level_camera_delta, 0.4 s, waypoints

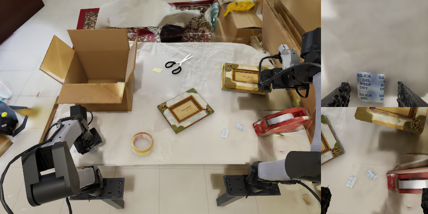R 389 538 443, -3 89 45, 100 2 4, 94. L -315 828 332, -4 100 8, 80 -1 60, 48. Camera 844, -1 84 55, 100 1 0

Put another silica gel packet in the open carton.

R500500500 L501502497497501499501
